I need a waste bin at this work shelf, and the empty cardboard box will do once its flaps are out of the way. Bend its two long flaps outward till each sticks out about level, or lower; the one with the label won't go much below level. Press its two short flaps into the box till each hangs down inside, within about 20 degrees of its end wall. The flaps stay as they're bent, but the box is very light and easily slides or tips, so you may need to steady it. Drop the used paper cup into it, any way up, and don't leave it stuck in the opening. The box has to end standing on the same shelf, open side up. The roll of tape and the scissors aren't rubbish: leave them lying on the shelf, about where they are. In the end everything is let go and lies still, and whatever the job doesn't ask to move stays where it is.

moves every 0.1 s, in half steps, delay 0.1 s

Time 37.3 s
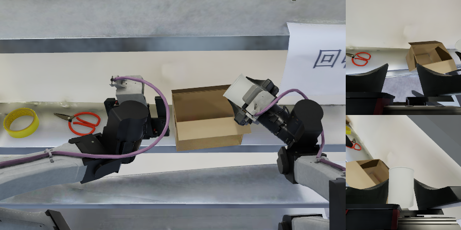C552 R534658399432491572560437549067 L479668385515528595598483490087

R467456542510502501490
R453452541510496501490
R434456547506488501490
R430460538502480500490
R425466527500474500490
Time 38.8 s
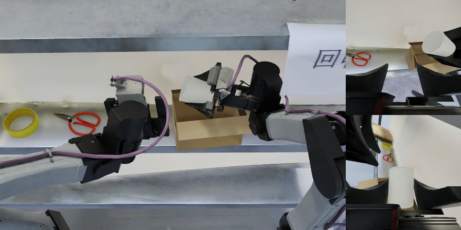C552 R505664401404504529524451584067 L479668385515528595598483490087

R504492499506492503490
R505494505506496503490
R508502503
R510510501
R510508501
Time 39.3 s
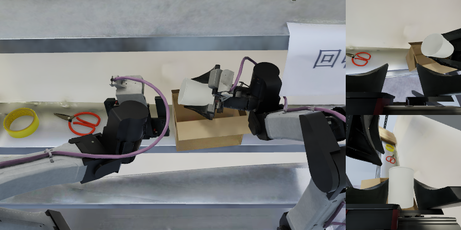C552 R504665400403502524519450584067 L479668385515528595598483490087

R510506501
R510500503
R510498503
R510498503
R510496503
R510496503
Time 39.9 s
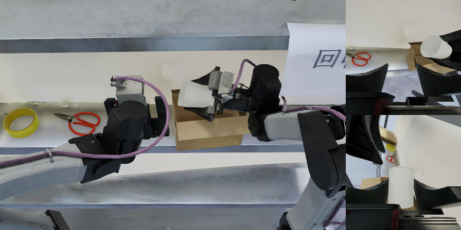C552 R504666400403503523519450585067 L479668385515528595598483490087

R508496501
R506496501
R506496501
R506496501
R506496501
R504496501
R502496500
hold
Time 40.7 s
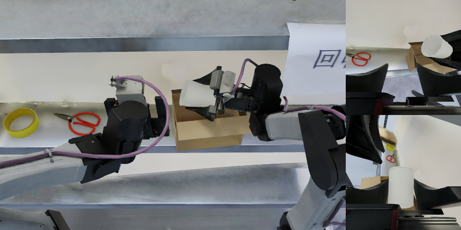C552 R505666401403503524520451585067 L479668385515528595598483490087

R502496500
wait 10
R500496500502500500521
R500496500502500500521
R500498500502500500518
hold
hold
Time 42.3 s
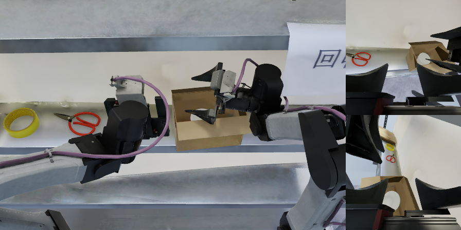C552 R505666401403502524520450585085 L479668385515528595598483490087

hold
hold
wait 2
R505486481496506497500
R510474463494510497500
R511466453493522495500
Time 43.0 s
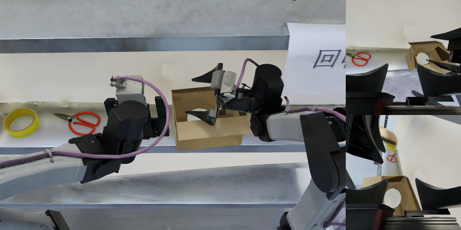C552 R506666398403504524520453586085 L479668385515528595598483490087

R512468459491532493500
R515488468485542492500
R519498479485546490500
R527510484481550489500
R532514487479550491500
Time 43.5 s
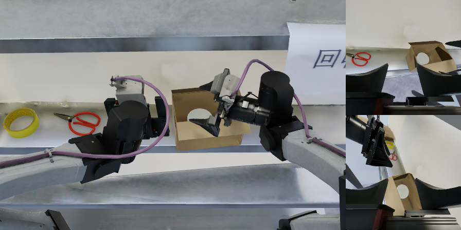C552 R509660387409512540532460586085 L479668385515528595598483490087

R534510489481550491500
R531510493483546493500
R529508496484540496500
R526512500484534496500
R522514499486528496500
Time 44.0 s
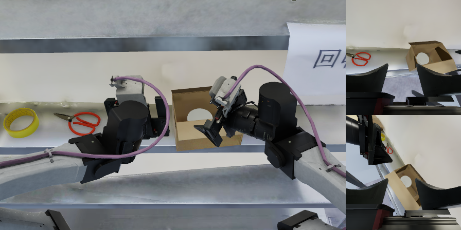C552 R514661382422522558550467580085 L479668385515528595598483490087

R518512499488526496500
R517508496490524497500
R517508494490522499500
R517506496492520499500
R510504500494514499500
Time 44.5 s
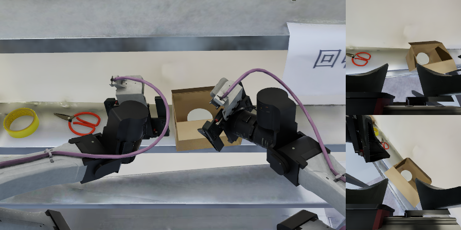C552 R517663380430527566560471575085 L479668385515528595598483490087

R506506501494508497500
R504506503496506497500
R500504502
hold
hold
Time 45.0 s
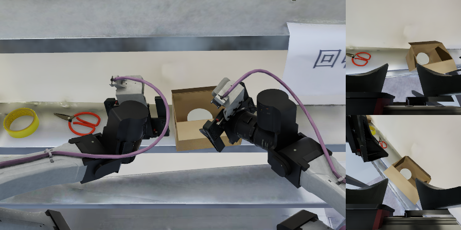C552 R519663380432528568562472573085 L479668385515528595598483490087

hold
hold
hold
hold
hold
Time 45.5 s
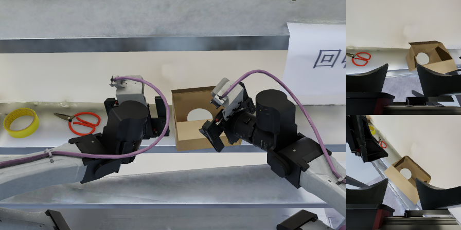C552 R518663380433528569563472572085 L479668385515528595598483490087

hold
hold
hold
R500496500
R500496500
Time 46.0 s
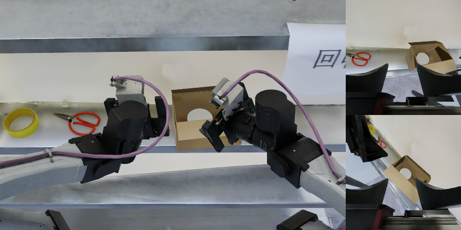C552 R519664380434529569563472572085 L479668385515528595598483490087

R500494500
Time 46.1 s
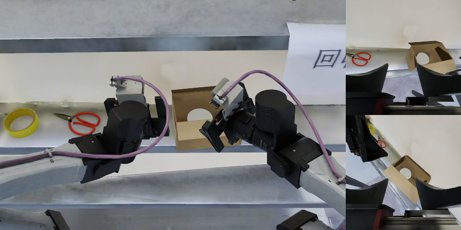C552 R519664380434529569563472572085 L479668385515528595598483490087

done
